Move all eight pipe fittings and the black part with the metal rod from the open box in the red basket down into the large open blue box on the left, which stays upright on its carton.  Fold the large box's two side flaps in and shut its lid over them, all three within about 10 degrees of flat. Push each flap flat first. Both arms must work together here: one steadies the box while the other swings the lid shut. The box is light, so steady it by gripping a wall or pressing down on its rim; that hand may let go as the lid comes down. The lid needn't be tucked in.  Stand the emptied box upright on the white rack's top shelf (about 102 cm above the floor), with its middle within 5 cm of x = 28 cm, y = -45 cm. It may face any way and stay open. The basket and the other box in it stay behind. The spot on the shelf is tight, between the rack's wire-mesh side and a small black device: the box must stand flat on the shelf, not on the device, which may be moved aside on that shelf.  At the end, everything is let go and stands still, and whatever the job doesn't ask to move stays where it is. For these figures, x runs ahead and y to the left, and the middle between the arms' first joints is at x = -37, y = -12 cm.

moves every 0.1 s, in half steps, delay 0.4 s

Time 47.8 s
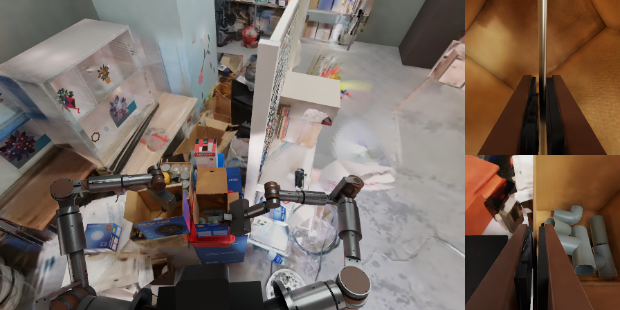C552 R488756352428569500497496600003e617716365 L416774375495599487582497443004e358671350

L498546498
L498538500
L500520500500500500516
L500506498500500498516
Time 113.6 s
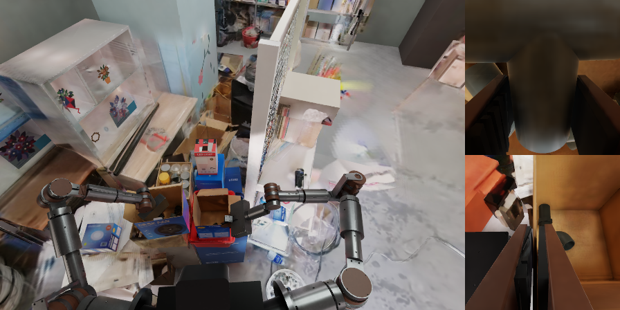C552 R489758351429571500497496600003e617708365 L402797376501600500560499580037e353669349

hold
L500474500
L500448500
L504414502
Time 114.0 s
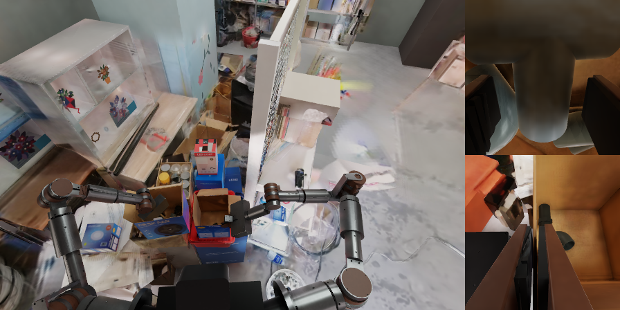C552 R489758351429571500497496600003e617708365 L402797376501600501560499580047e353668348

L502388502
L504376504
L504374504
L504372504502500498525
L504374506500500498525
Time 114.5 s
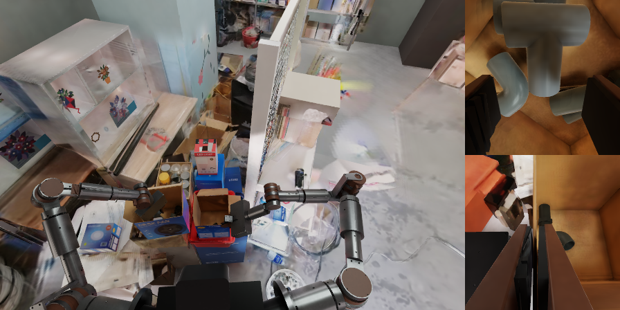C552 R489758351429571500497496600003e617708365 L402780376500600500560500580047e349660343

L513382513500500498507
L521388517
L519416517
L519442517
